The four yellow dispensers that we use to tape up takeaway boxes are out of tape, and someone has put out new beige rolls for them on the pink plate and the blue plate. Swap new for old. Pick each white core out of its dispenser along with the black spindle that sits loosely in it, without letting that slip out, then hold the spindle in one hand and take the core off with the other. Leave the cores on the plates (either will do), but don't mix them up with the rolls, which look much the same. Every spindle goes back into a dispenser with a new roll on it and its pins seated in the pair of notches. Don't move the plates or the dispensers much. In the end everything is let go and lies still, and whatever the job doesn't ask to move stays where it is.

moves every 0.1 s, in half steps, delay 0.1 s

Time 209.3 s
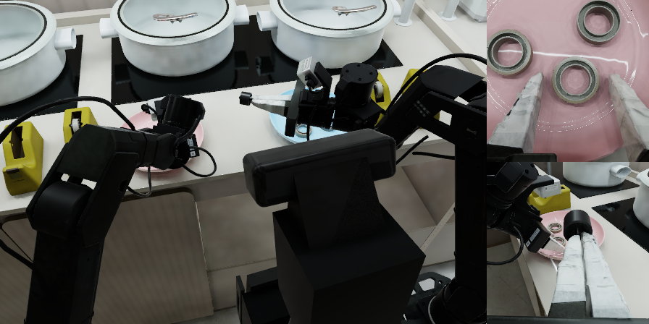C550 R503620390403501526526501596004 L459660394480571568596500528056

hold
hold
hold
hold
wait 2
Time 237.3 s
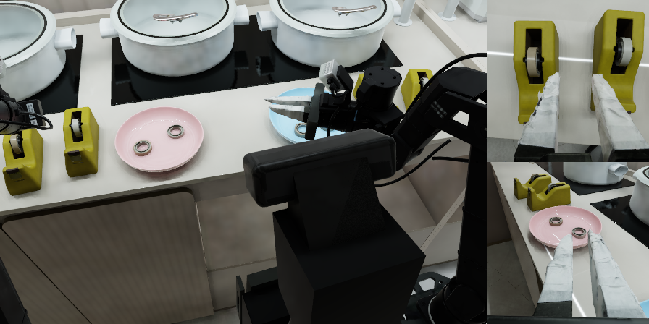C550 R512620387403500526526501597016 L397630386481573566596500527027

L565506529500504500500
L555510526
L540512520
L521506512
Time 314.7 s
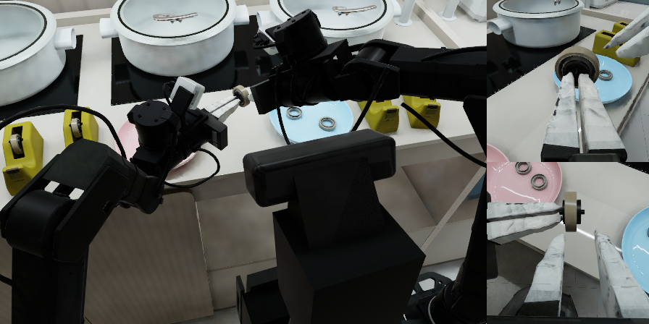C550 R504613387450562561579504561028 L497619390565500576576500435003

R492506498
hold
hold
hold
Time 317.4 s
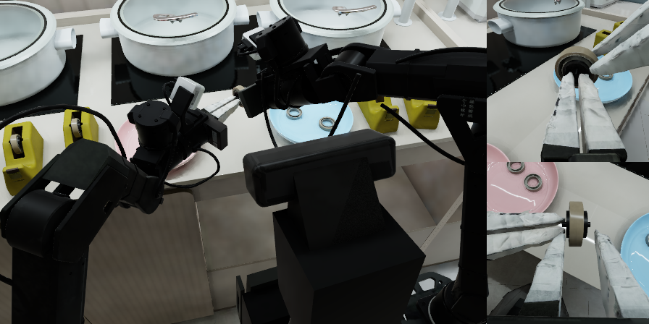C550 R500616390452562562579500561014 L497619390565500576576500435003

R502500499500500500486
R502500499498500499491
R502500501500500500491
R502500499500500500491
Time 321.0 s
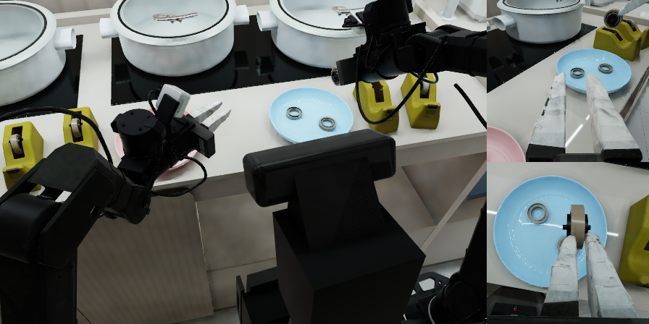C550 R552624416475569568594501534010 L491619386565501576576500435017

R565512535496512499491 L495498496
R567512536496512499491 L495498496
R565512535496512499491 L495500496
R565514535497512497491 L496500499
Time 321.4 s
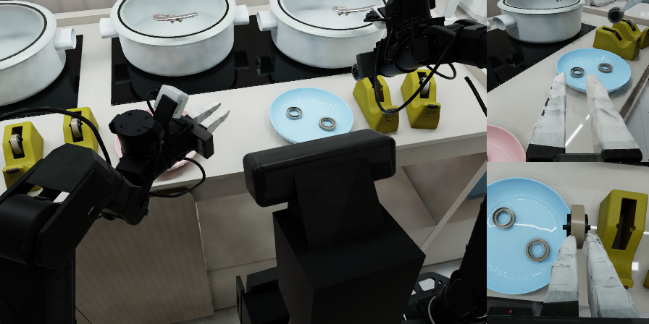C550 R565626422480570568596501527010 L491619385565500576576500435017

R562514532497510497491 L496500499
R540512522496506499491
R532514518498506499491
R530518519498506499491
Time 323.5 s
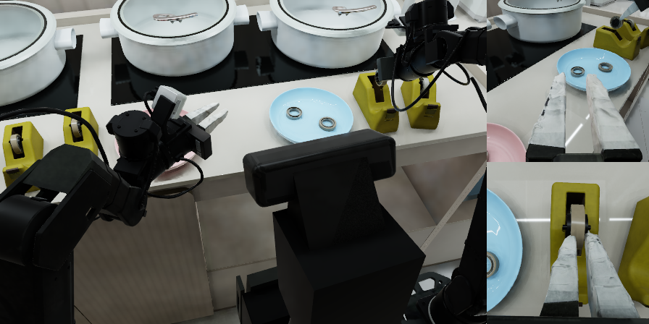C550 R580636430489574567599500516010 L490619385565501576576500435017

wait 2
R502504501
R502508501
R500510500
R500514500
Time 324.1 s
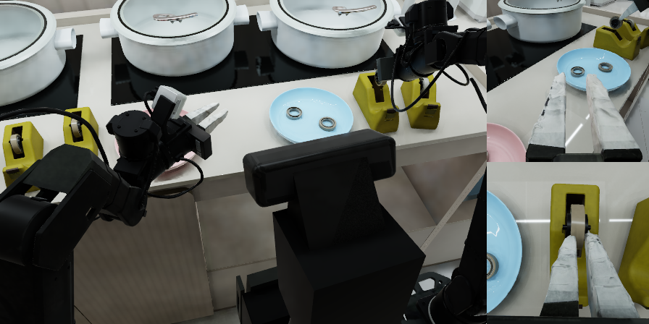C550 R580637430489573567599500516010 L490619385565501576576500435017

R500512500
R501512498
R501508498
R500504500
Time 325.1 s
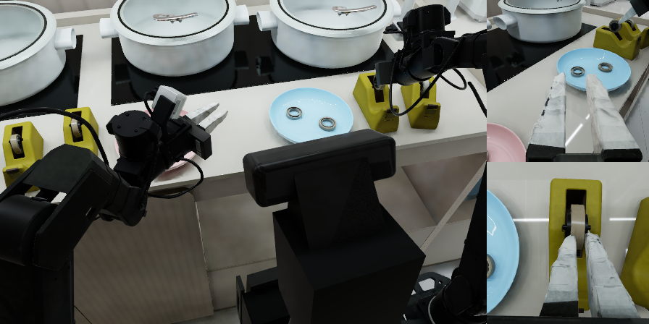C550 R580639430489573567599500516011 L490619385565501576576500435017

R501516498
R501518498
R501512498
R501512498
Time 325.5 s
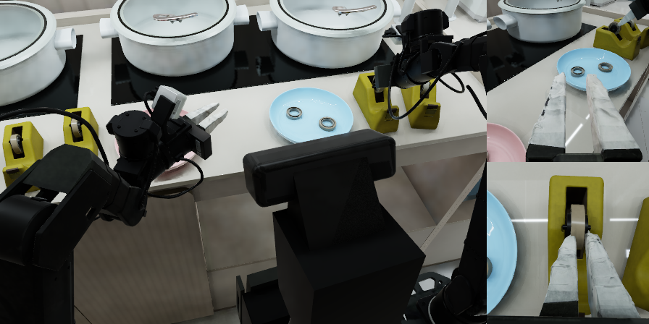C550 R580641430489573567599500516011 L490619385565501576576500435017

R500514500
R500512500
R501512498
R501512498
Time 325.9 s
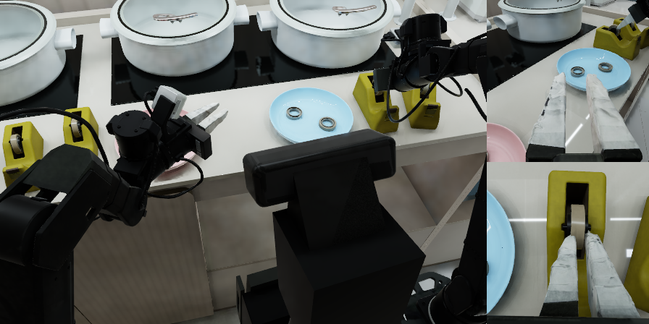C550 R580643430489573567599500516011 L490619385565501576576500435017

R501510498
R501506498
hold
hold
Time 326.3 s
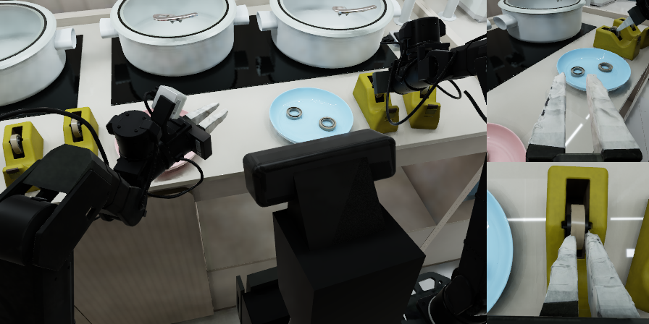C550 R580645430489573567599500516011 L490619385565501576576500435017

hold
R500500500500502500517
R500500500500502500517
R500500500500500500513
hold
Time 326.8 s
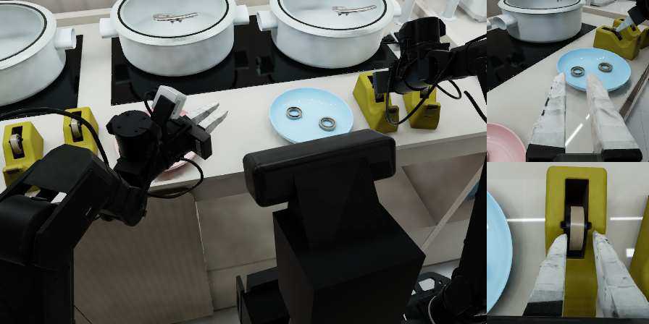C550 R580645430489573567599500516025 L490619385565501576576500435017

hold
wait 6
R500478492
R502456486
R507434481
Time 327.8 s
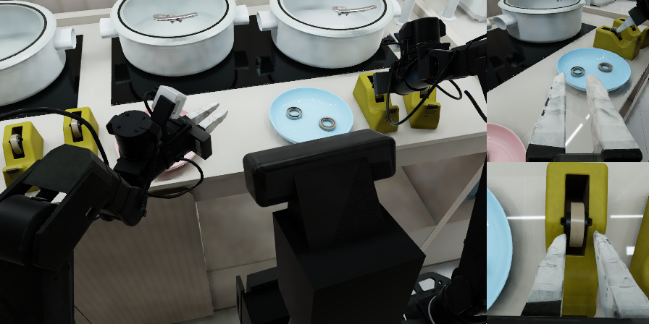C550 R580644429489575565599500516026 L490619385565501576576500435017

R511422484506502502500
R532438488504508501500
R552456494502512501500
R568476501502516501500
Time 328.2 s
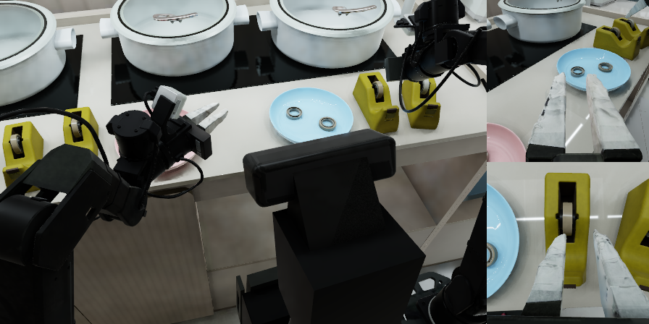C550 R584632426491574567599500513026 L490619385565501576576500435017

R572488504502516501500
R571494506500516500500
R571496506500516500500
R545498504500510500500
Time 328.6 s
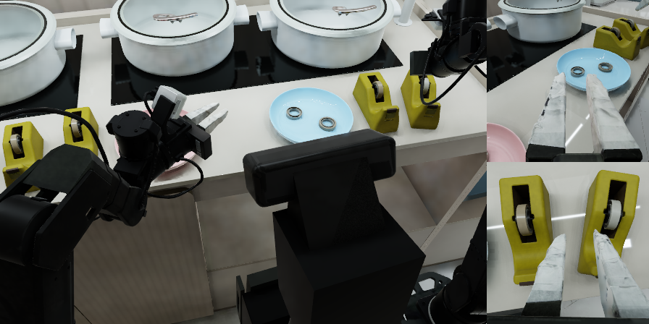C550 R598630427498573568600500502026 L490619385565501576576500435017

R538508505500508500500
R537512508500508500500
R543512508500510500500
R526508505
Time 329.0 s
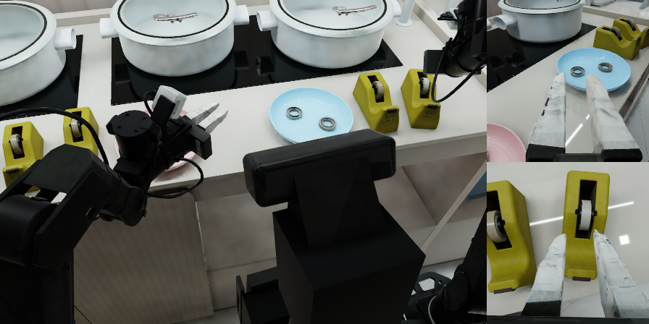C550 R605632427503574568600501496026 L490619385565501576576500435017

R509512505
R502518507
R500522506
R501522504
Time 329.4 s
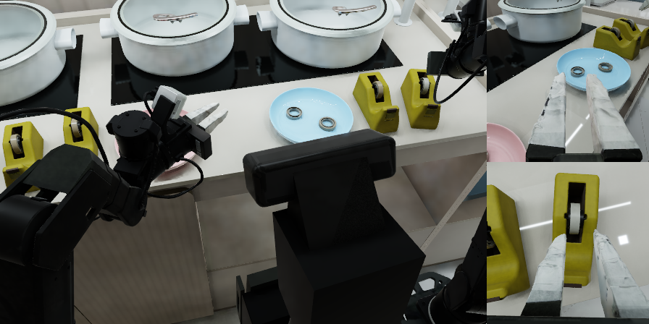C550 R608633429504573568600500494026 L490619385565501576576500435017

R501518504
R501512502
R499512502
R499514504
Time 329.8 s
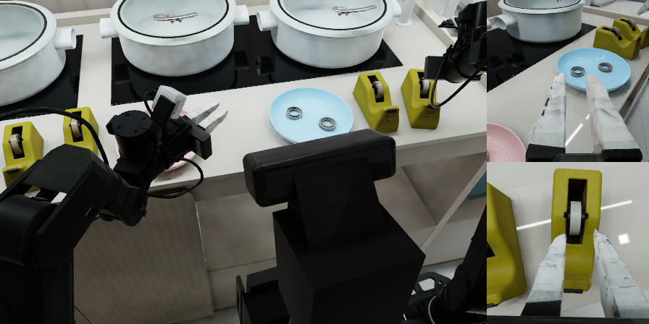C550 R608636430504573568600500494026 L490619385565501576576500435017

R501512504
R499510502
hold
hold
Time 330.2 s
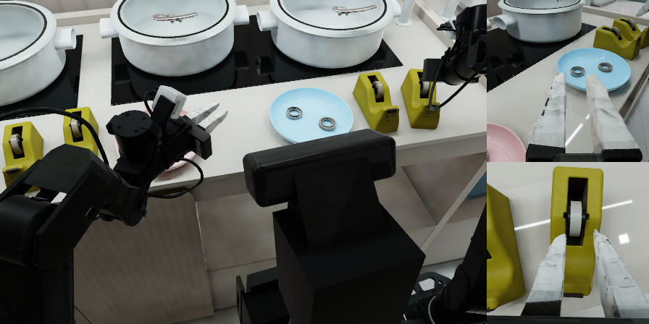C550 R608638430504573568600500494026 L490619385565501576576500435017

hold
R499508504
R500516506500504500500
R500522506
R500522506
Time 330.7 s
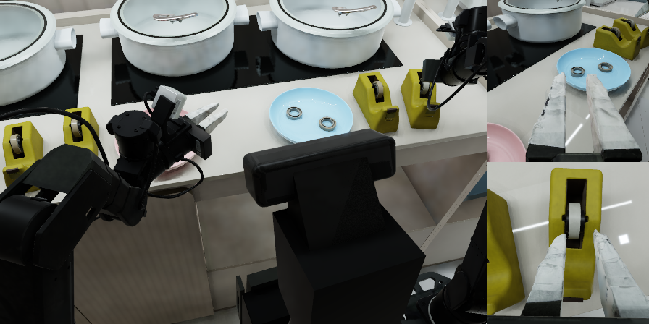C550 R608640431505573568600501492026 L490619385565501576576500435017

R499514504
R499512504498502499500
R501512504
R498512506
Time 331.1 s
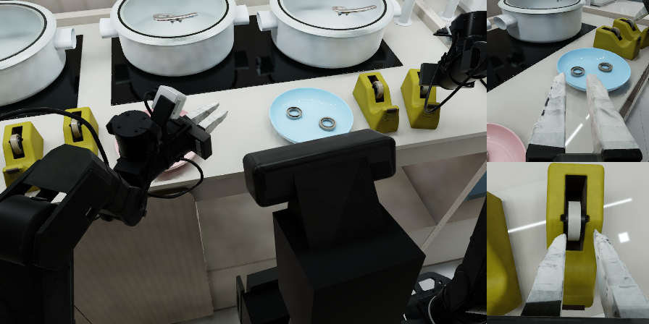C550 R609643432506574567600500491026 L490619385565501576576500435017

R499512504
R499514504
R499516504
R499510502
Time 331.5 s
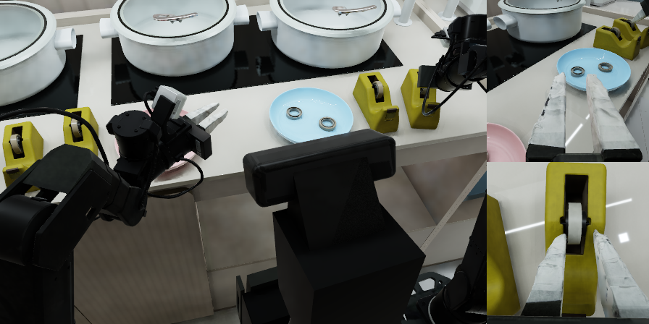C550 R609645433506573568600500491026 L490619385565501576576500435017

R498504499
hold
hold
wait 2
R499498502500502500474
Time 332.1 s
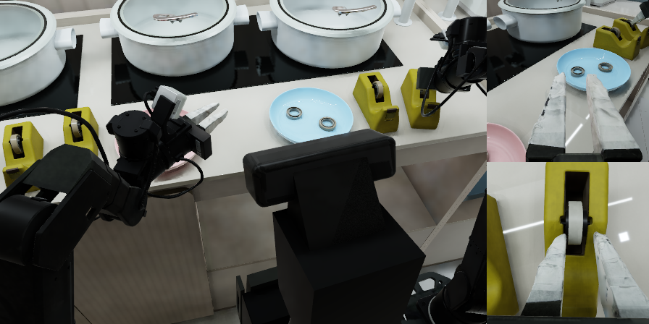C550 R609646433506574567600500491026 L490619385565501576576500435017

R500498500500502500474
R498500499500500500487
R500500500500500500491
R500500500500500500491
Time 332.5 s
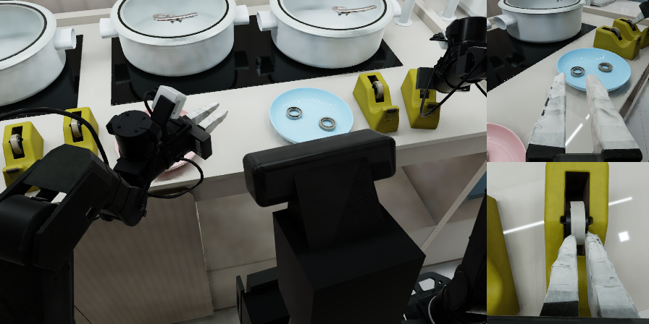C550 R609646433506574567600500491010 L490619385565501576576500435017

R500500500500500500491
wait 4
R502480501
R502460501
R502438501502498499491
R503424503504496499491
R492422500506494500491
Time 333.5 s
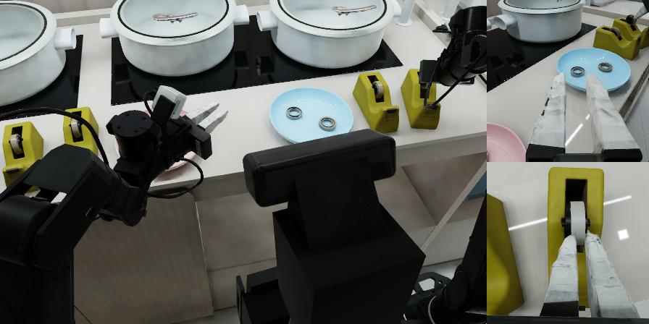C550 R608640432506575566600500492010 L490619385565501576576500435017

R482426497506492502491
R461446485504490501491 L501502502500500500493
R441464479504488499491 L501502502500500500493
R429480472504486501491 L501500504
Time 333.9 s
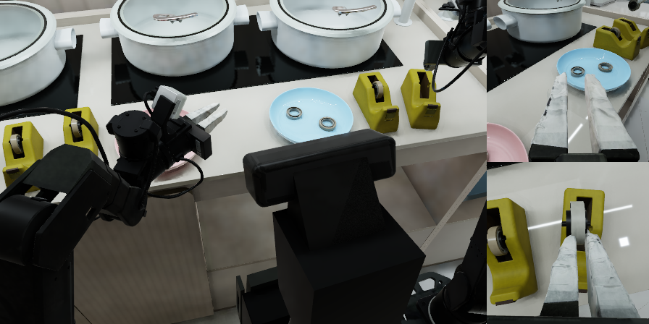C550 R604627431502572569600501497010 L490619385565501576576500435013

R430492470502488501491 L503500505
R432492470502488501491 L503500505
R429492472504486501491 L503500505
R429490472504486501491 L503502505
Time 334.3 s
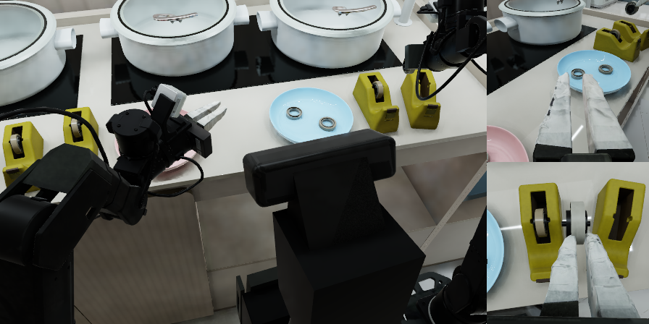C550 R590626425495572570600501506010 L490618385565500576576500435010

R430492470504488501491 L503504505
R430492470504488501491 L503506503
R430492470504486501491 L503506503
R429490472504486501491 L503504505
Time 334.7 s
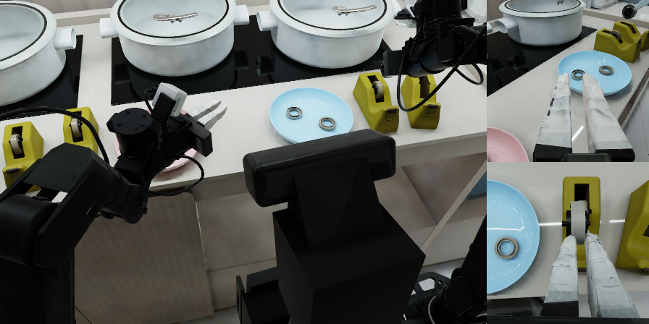C550 R576624420489570570599501514010 L490618385565499576576500435010

R431490472502486501491 L503504505
R430490470502486501491 L501502502
R432492470504488501491 L501504502
R430492470504486501491 L501502502
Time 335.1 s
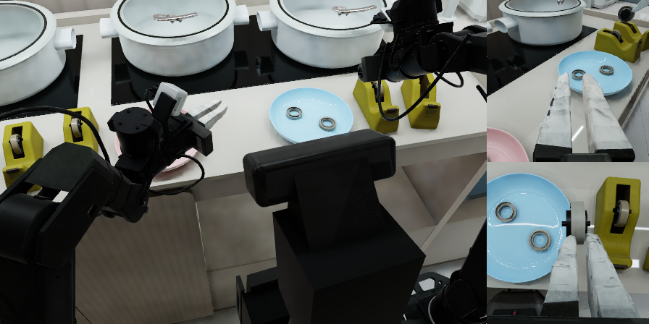C550 R561623414481569570597501524010 L491618386565500576576500435010

R430492470504486501491 L503502505
R429490472504488501491 L501502502
R429488473504486501491 L501502502
R427490473504486501491
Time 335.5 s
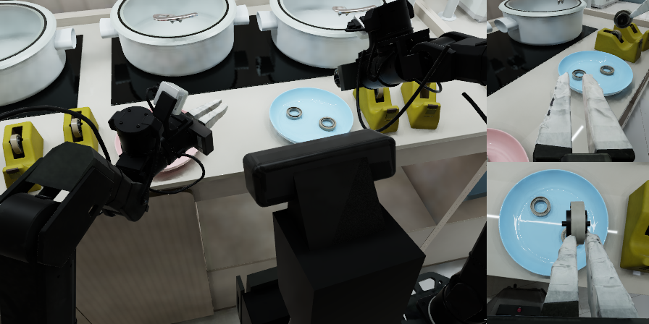C550 R549622408476567570595501532010 L491618387565500576576500435010

R429494473502488501491 L501502502
R429496472502486501491
R429498472502486501491 L502500501
R429496472502486501491 L502500501
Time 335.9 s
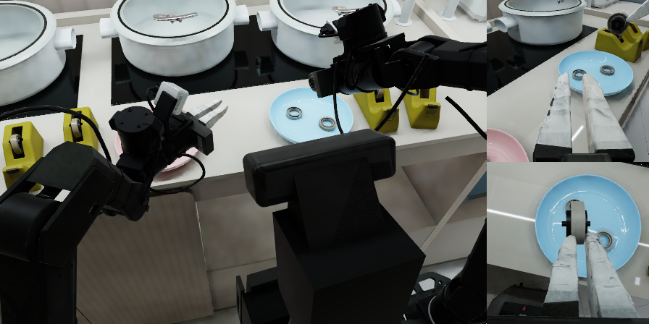C550 R534620402469566569591501541010 L491619387565500576576500435010

R427494471502486501491 L501500502
R429494472502488501491
R429494472502488501491
R429496472502486501491 L502500501
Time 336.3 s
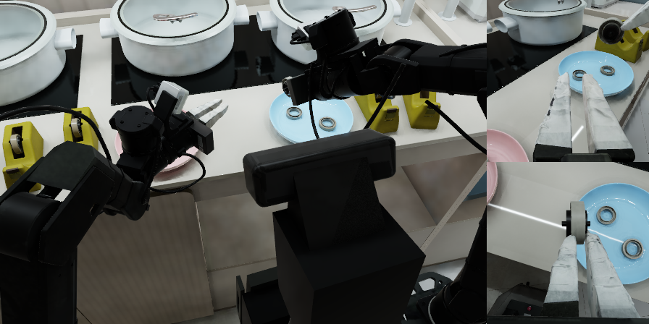C550 R522619397463564567588501548010 L491619387565500576576500435010

R431494472502486501491
R455498483502492501491
R462498487502494501491
R464498488502494501491
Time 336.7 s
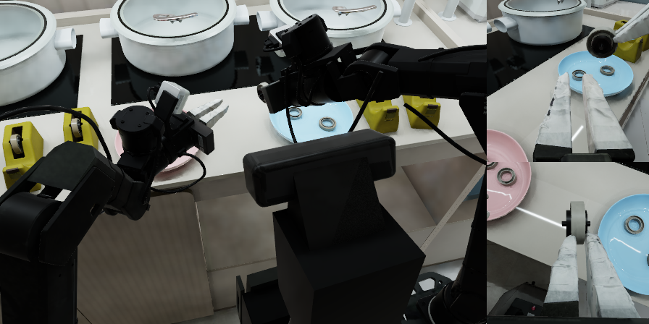C550 R511618393458563565584500554010 L491619387565500576576500435010

R461496485502494501491
R470498487500496500491
R476498491500496500491
R481498495
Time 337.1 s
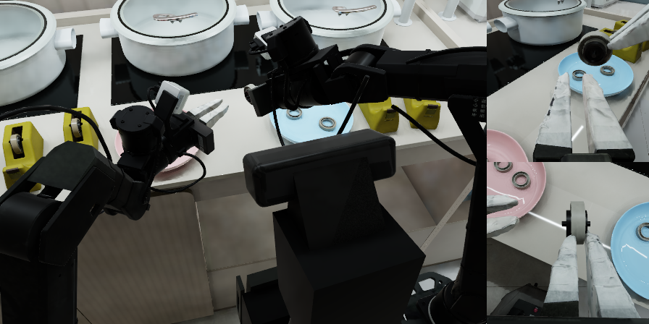C550 R505617390455563564582500557010 L491618387565500576576500435010

R483500495500498500491
R483500493500496500491
R485500494
R485500494 L500500500
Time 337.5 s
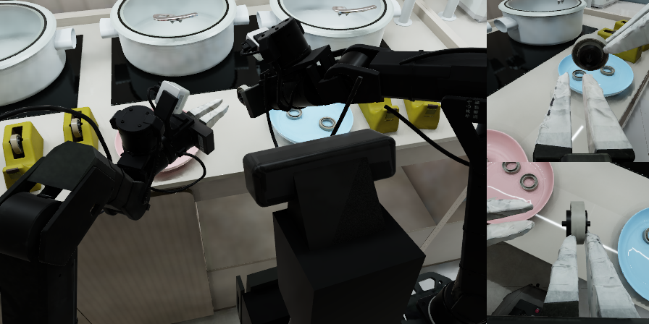C550 R502617389454562563581500559010 L491618387565500576576500435010

R487500496
R492502498
hold
hold
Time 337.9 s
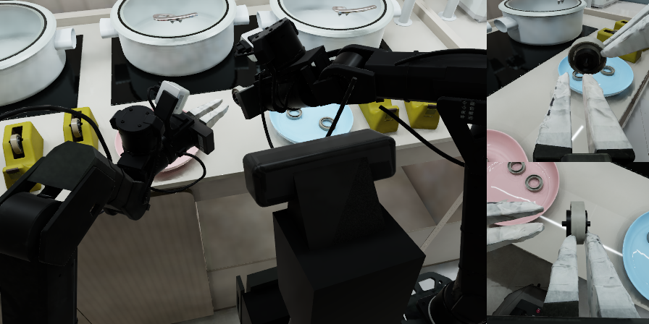C550 R500616388454562563581500559010 L491618387565500576576500435010

hold
L508500502
L515500504
L520500504
L518500503
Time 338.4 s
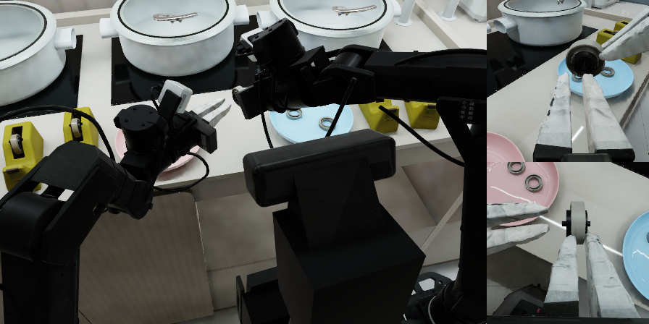C550 R500617388454562563581500559010 L493618388565500576576500435010

L513500504
L513500506
L512500508
L510500507
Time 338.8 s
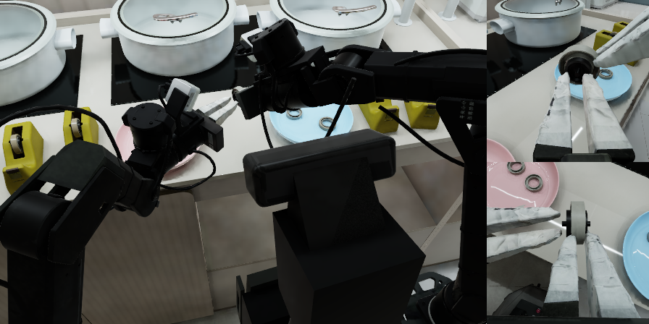C550 R500617388454562563581500559010 L495618389565500576576500435010

L505500504
hold
hold
hold
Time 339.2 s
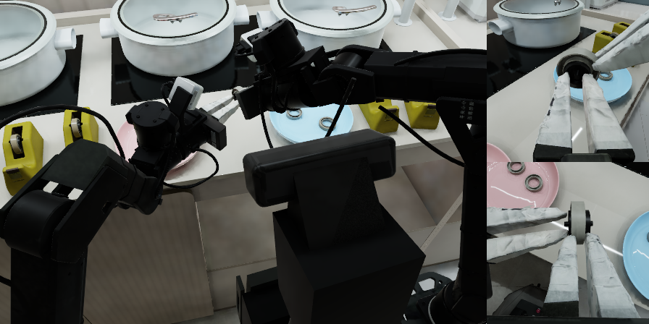C550 R500617388454562563581500559010 L496618389565500576576500435010

L502500501500500500490
L501500502500500500490
hold
hold
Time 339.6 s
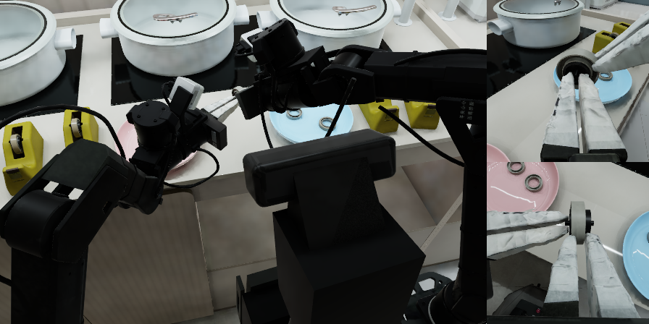C550 R500617388454562563581500559010 L497618389565500576576500435004

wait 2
R512498510
R524496517
R539496530
R550496537
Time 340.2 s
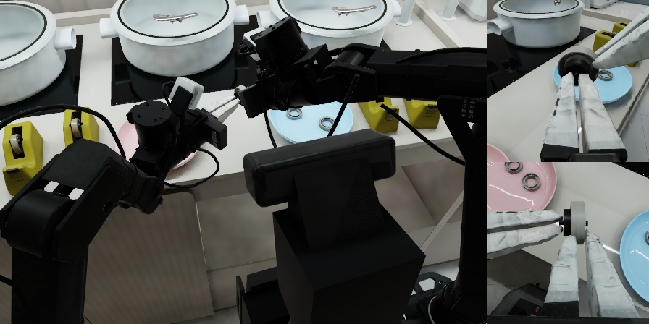C550 R502617390454563562580500560010 L497618390565500576576500435004

R556500543499506504491
R562504545496510505491
R559514548491518510491
R557524549485526515491
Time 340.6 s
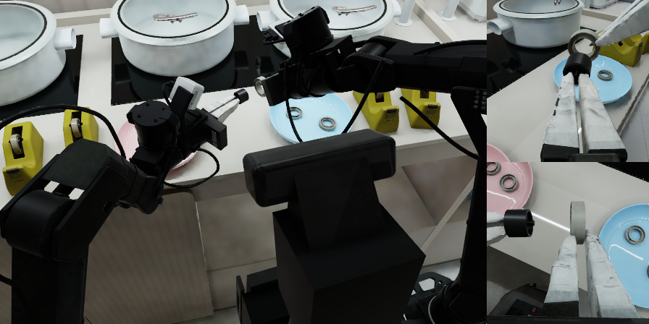C550 R512618398455563563583504556010 L497618390565500576576500435004

R555528549483530516491
R555528549483530516491
R553530548483530516491
R553528548485530517491
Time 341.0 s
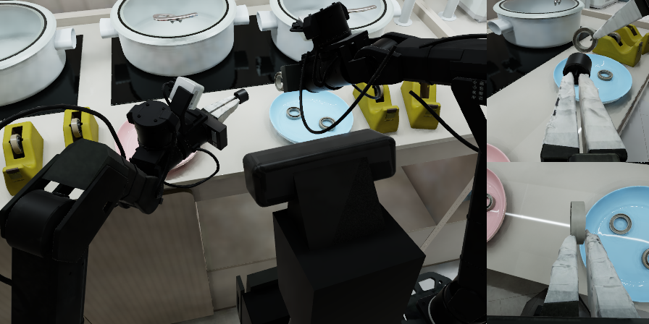C550 R522622407460565564591520536010 L497618390565500576576500435004

R553528548484530518491
R553528548482530518491
R555530549481530515491
R553528548483530516491
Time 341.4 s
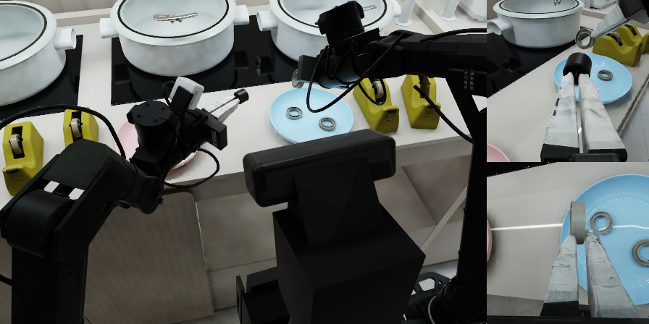C550 R531628416465568564593535513010 L497618390565500576576500435004

R551532548485528517491
R548536545485528517491
R537554531485524515491
R524564519488518511491
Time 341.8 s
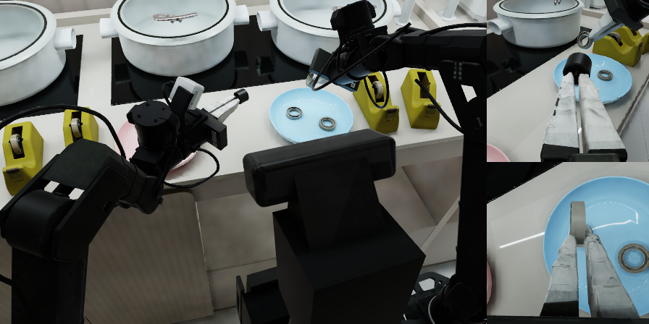C550 R540634424469572563588546490010 L497618390565500576576500435004

R513548506493510504491
R506544500493508502491
R504538501497508503491
R504536501497506503491
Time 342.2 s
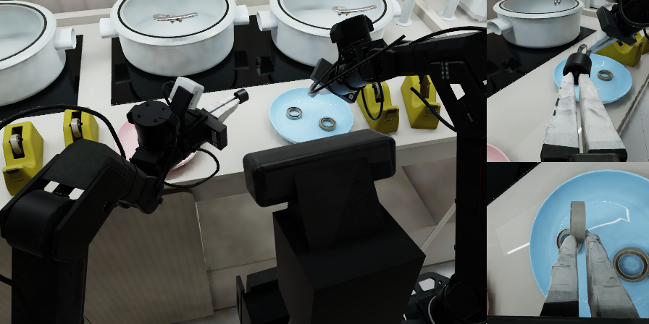C550 R542644426471573562585550480010 L497618390565500576576500435004

R504538499496504501491
R502530499498504501491
R502522501
R502518501498502501491
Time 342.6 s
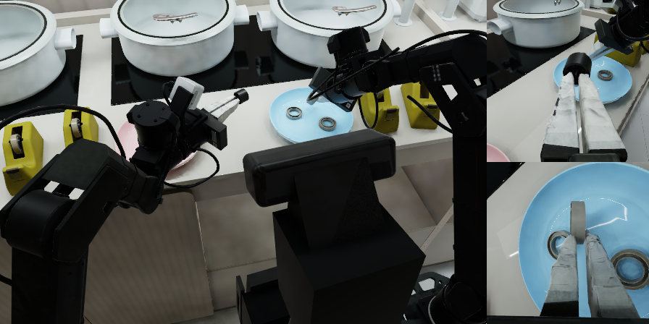C550 R542649426472574561584550477010 L497618390565500576576500435004

R502518501498504501491
R502516501
R502518499498502501491
R502514499
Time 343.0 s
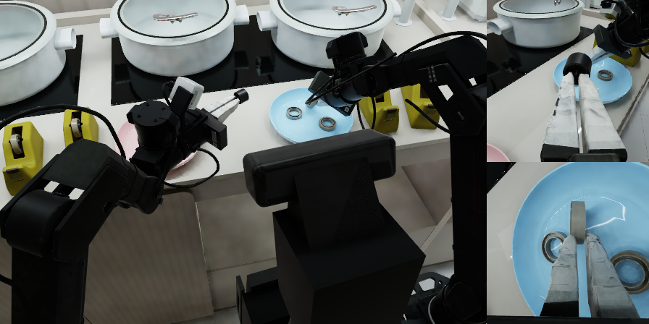C550 R542652426472575561583551475010 L497618390565500576576500435004

R502508501
hold
hold
hold
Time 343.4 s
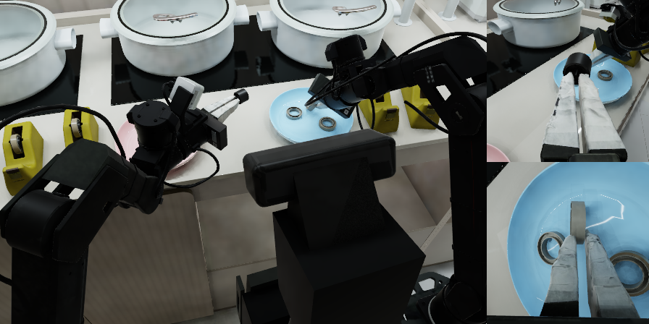C550 R542653426473575560583550474010 L497618390565500576576500435004

hold
R500500500502500501527
R500500500502500501527
R501502498500500500520
hold
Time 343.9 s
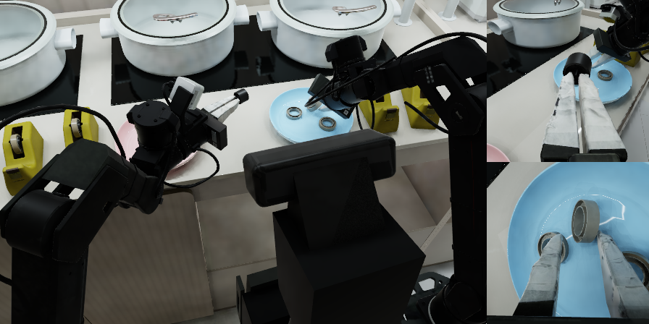C550 R542654426472575560582551475035 L497618390565500576576500435004

hold
hold
hold
R504482493504492493521
R508464486509484484521
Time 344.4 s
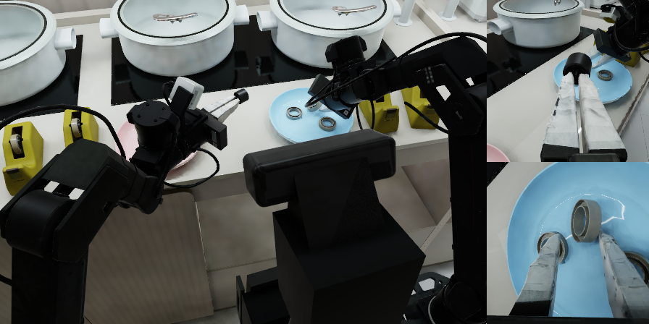C550 R542654426472575560583550476040 L497618390565500576576500435004

R509464482512480480511
R509478484512478479500
R507500481510476478500
R507512481510476478500
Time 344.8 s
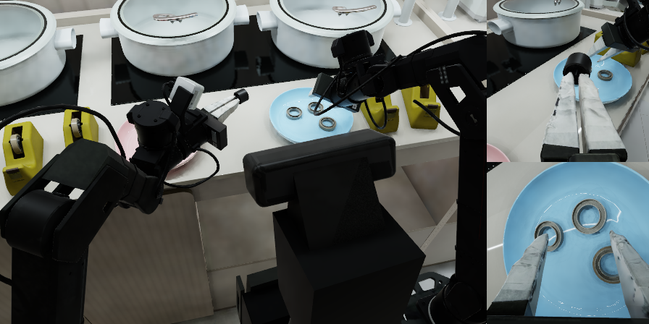C550 R545649422474574562593537495055 L497618390565500576576500435004

R509512482511476476500
R509510484511476476500
R509508484512478479500
R509508484512478480500
